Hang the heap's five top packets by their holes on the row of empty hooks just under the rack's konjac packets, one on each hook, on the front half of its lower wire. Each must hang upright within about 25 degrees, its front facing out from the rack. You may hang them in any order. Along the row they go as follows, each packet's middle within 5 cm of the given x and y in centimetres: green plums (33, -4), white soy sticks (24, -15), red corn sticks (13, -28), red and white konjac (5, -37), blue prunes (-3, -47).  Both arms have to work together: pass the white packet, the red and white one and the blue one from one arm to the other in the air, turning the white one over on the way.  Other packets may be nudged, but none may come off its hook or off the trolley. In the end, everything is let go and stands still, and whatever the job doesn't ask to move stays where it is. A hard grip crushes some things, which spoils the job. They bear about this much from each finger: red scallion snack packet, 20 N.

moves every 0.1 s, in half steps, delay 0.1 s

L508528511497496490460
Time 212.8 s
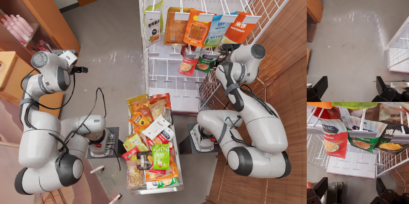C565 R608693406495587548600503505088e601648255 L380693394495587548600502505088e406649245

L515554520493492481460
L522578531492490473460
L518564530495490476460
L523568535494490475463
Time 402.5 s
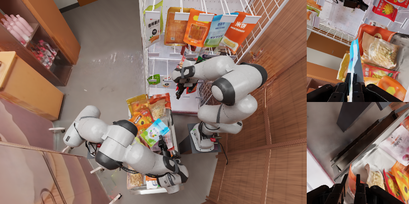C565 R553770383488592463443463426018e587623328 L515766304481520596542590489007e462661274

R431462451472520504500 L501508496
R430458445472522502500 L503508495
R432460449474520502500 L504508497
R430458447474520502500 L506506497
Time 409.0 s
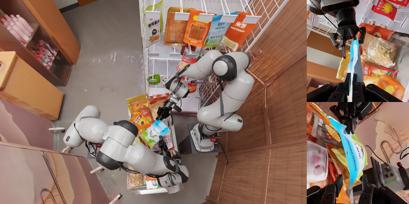C565 R510769333442535426442419507040e596637364 L515767304480521596542590489007e463662274

hold
hold
hold
hold
R500498500500500500460
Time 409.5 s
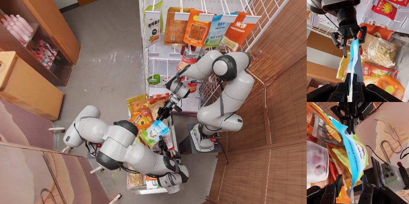C565 R511769333442535426442419508040e596637364 L515767304480521596542590489007e463662274

R500498500500500500460
R500498500500500500462
R500498500500500500473
R500498500500500500482
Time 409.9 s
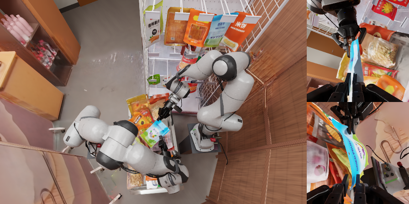C565 R511769333442535427442419508012e596637364 L515767304480521596542590489007e463662274

R500498500500500500493
R500498500500500500495
R500498500500500500495
R500498500500500500495
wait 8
L500500500500500500527
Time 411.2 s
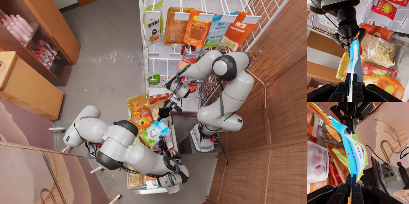C565 R511769333442535427442419508005e596637364 L515767304480521596542590489007e463662274

L500500500500500500527
L500500500500500500526
L500502500500500500517
L500502500500500500508
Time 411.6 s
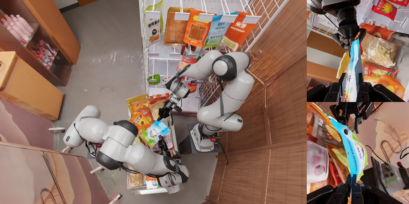C565 R511769333442535427442419507005e596637364 L515766304480521596542590489035e463662274

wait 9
L501500494
L502500488
L507496475
L509492462
R522490515509498507495 L512490452
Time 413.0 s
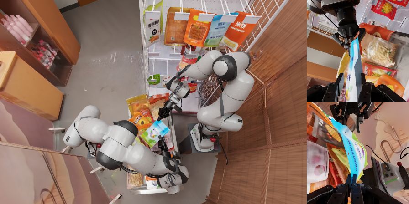C565 R511769333442535427442419508005e596636363 L515766303480521596542590489035e462662274

R547480532520498513495 L515488445
R562476540527496517495 L513492446
R579474548533496518495 L511482448504502497500
R587474547537492517495 L509472450508504497500
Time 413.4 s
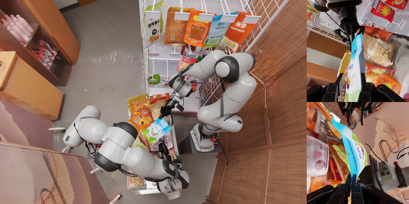C565 R515766338438536430448415502005e597633358 L516763296482522596543590488035e461662272

R584476541536490515495 L508466455510506497500
R589480542538488513495 L501454478513510492500
R589482544538488513495 L496444503516514488500
R584482541536488513495 L495438521518516485500
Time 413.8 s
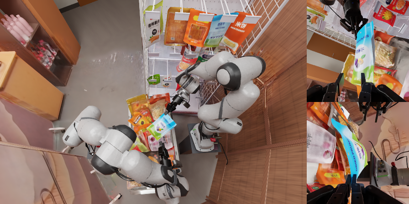C565 R527762346436542436456411485005e595626343 L516758291486517598544589490035e459661269

R587484547536488513495 L493452523513512488500
R589484548536488515495 L494466517509508491500
R587486549536488513495 L497480510505506493500
R588488551536488513495 L503488506503504494500
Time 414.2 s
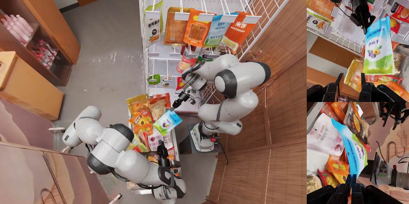C565 R537760353436548441462412470005e592623334 L515753293490513599546588493035e457658270

R588490552536488513495 L505492503503504495500
R588492552534486511495 L505494503503504495500
R588496552534486510495 L504494501
R587500557534484510495 L502496500
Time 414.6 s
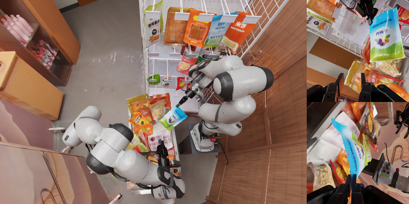C565 R549760360435555447468418453005e591623329 L515752294491512599547588493035e457657270

R585502563536484509495
R564502552527488506495
R564510554527488502495
R570520557528486498495
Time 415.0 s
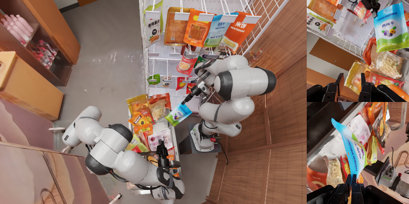C565 R561760367436560453474425439005e592622328 L515751294492511599548587494035e456657269

R579526564532484496495 L502504502
R564522556526486498495 L502504502
R564528556526486496495 L502504500
R569538559525484494495 L502504500
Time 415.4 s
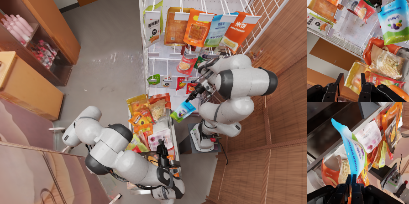C565 R569762373440567457476433429005e593622328 L515751294492511599548587494035e456657269

R575548564529484490495 L502504500
R560540554521488493495
R558546555521488491495
R562554558523486489495
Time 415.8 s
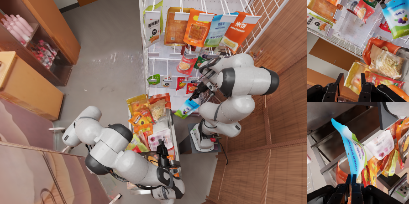C565 R578767379446575463476444421005e595622330 L515752294492512599548587493035e456657269

R569562563526484484495
R551548551519486489495
R551554551520486487495
R554562555522486485495
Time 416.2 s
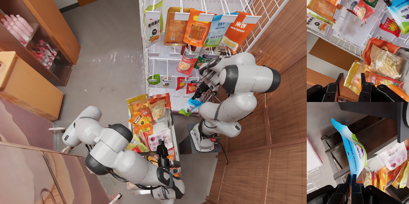C565 R586773384454583468476454414005e599623333 L515752294492512599548587493035e456657269

R558566557524486481495
R560574554525486478495
R561580550527484476495
R554574543523486479495
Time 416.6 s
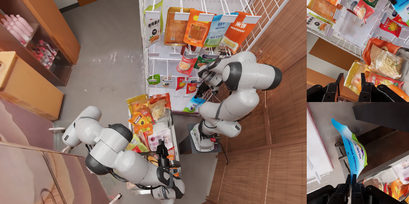C565 R594781391466591476477467408005e603624338 L515752294492512599548587493035e456657269

R554576541527486476495
R555576545531486474495e544532569
R544564540525490478495e533530562
R546562540529488478495
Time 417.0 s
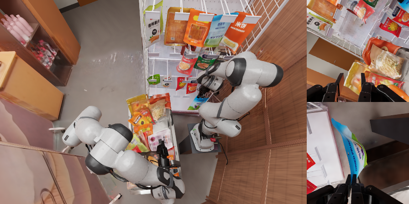C565 R604791396480597489481485403005e610627345 L515752294492512599548587493035e456657269

R555560545535486477495
R543548536528490482495
R547546534532488483495
R554544539536484483495
